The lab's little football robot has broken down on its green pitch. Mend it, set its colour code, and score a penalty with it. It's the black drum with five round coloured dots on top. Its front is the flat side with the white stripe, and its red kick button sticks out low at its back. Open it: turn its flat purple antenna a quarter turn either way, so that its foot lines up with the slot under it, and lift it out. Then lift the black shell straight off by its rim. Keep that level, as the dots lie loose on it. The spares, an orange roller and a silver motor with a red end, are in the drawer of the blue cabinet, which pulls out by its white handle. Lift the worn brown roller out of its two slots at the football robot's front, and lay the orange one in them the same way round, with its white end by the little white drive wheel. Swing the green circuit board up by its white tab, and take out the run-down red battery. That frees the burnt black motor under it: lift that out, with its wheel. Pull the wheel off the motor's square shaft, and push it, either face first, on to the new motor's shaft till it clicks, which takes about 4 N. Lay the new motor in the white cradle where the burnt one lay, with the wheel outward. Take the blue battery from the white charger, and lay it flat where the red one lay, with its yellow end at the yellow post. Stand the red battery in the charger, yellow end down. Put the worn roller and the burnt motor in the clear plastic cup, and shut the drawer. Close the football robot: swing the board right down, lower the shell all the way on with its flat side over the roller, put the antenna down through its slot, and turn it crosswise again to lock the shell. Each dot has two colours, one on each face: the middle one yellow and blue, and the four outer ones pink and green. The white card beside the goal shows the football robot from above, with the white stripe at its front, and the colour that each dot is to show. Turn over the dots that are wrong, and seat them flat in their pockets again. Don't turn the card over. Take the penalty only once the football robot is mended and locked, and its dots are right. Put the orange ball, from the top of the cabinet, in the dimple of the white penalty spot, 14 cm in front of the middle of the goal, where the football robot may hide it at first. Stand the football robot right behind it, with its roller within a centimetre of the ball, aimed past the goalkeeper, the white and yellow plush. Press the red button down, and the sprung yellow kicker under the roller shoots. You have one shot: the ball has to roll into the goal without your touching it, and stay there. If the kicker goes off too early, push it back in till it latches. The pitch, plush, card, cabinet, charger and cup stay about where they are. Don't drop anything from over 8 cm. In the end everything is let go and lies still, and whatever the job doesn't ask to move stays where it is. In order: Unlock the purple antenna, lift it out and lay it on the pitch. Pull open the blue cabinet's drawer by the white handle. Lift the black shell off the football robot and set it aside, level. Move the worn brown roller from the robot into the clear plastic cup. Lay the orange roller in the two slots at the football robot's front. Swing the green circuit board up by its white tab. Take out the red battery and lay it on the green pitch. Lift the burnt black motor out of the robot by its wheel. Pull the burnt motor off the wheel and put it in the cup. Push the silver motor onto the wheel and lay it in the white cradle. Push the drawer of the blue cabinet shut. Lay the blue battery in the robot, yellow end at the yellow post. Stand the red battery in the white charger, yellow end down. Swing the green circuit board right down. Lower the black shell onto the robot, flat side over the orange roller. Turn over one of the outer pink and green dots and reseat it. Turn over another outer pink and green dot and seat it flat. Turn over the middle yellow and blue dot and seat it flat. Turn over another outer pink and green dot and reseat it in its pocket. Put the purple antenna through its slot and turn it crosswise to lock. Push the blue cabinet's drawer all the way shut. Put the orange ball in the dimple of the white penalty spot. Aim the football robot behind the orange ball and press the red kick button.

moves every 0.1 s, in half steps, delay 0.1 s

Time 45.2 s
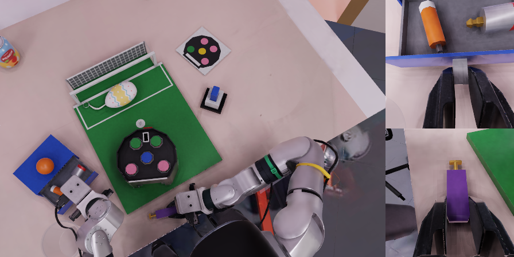C571 R482728269418553480477502597021e559683297 L426724280446575537563507578014e456700222

R508510491
R509510494
R508508495
R508508495
R508508495
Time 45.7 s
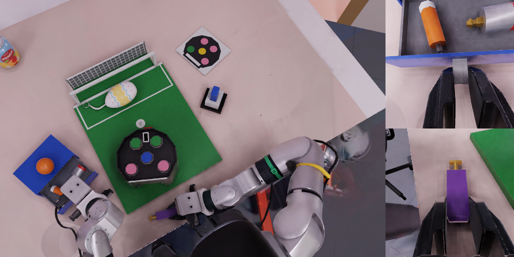C571 R483728269418553479476502597021e559683296 L426724280446575537563507578014e456700222

R508508495500498496514 L500500500500500500515
R508508495500498496514 L500500500500500500515
R507508497499500497512 L501498503503500499510
R502506504 L500496504
R502506504 L501496506
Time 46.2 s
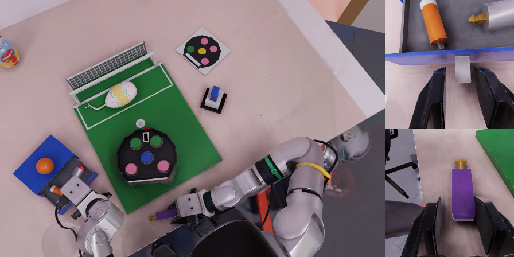C571 R483728267419554477475504597033e560683296 L426725279446576536562508578027e456700222

R502506504 L500496504
R502506504 L501496503
R501506506 L501496503
R502506504 L501496503
R526490511502500497500 L502482501
R548474518 L504466500
R545452518508484498500 L506456499
R523434509512466503500 L505456496
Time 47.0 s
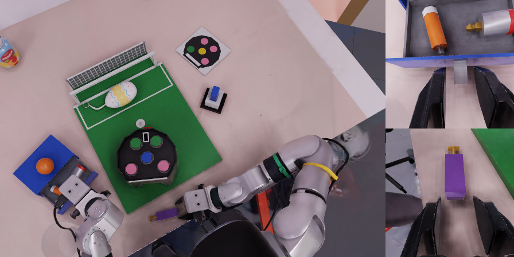C571 R490728271421558479476502597033e564679297 L426721280445575537562506578027e455700223

R500424504516456505500 L503472495
R495430509517456503500 L502488497
R490436508518456502500
R490440513519458500500
R491446515522460499484
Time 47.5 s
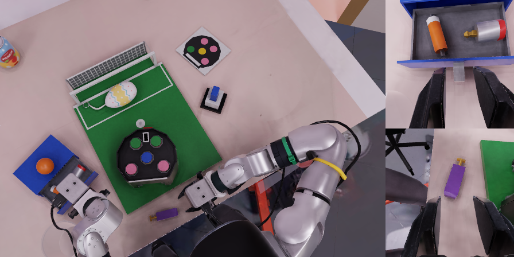C571 R492716273432563463447492584033e565666298 L427717279446575538562506578027e454699224

R491448518523460498484
R490452520525462497490
R487456520528462496500
R487460520530464497500
R489462521533464497500 Le491492495
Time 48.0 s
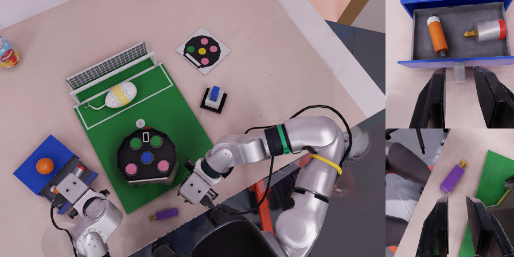C571 R492708276449575457424484563018e560658300 L427717279446575538562506578027e454699224

R488462523534466495500 Le491492495
R486464522535466493500
R486466522536468494500e468480502 L503502502
R488466523536470494500e469480500
R487466525539474494500
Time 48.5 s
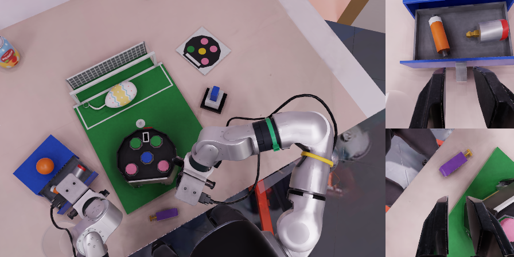C571 R492703280468588465409481537018e553652301 L427717279445575537562507578027e453698223

R485464524542474493500
R487470525542476493500
R489474526543478491500
R489478526543480491500
R490478524545482492500
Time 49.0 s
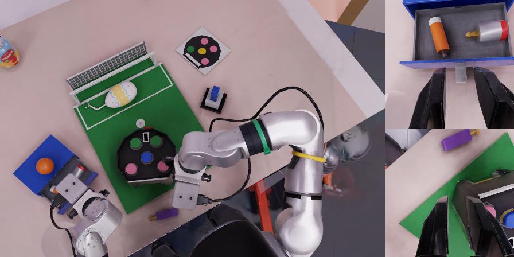C571 R491699284481597488402483514018e546646299 L427717279445575537562507578027e453698223

R490482524545486492500
R491484523546486491500
R490488524547488492500
R489490526546490493500
R489494526548492494500
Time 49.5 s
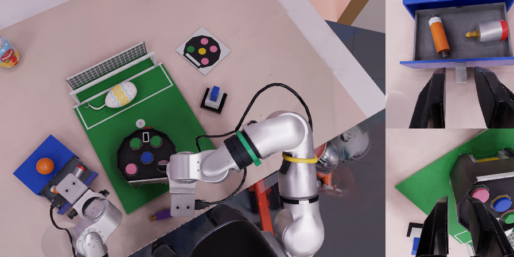C571 R491697289490598519401490499018e538640296 L427717279445575537562507578027e453698223

R490496524548494494500
R490498524547496496500
R491500523542498497500
R490500520535498500500
R491498518532498501500 Le493492496
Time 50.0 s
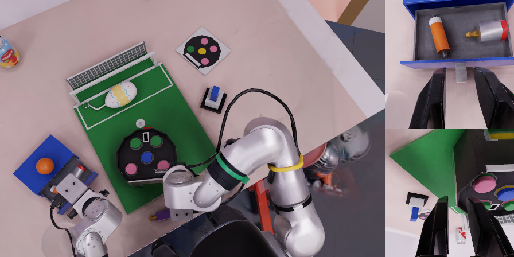C571 R490699293495587549400498493018e528637290 L427717279445575537562507578027e453698223

R488498519532498501500 Le493492496
R488500519532498501500
R489496514522498502500 L503500502
R490492508512498503500e489492484
R491490504505498503500
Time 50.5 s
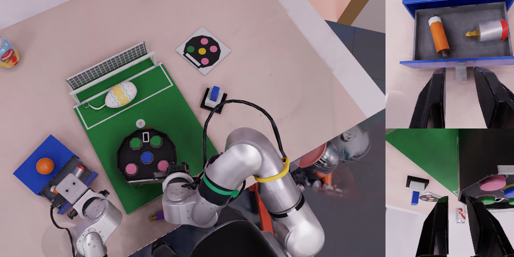C571 R490700296496576565400501493018e520637285 L427717279445575537562507578027e452697223

R493494500
R493496500
R490494501
R493496500
R496498500
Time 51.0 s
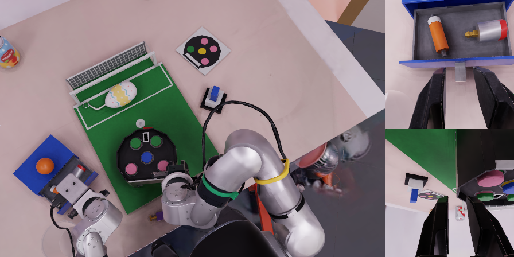C571 R489699296496575566400501493018e520637284 L427717279446575537562506578027e452697222

hold
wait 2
R497506512501498503500
R495512520
R494516525
R497512517502500501500
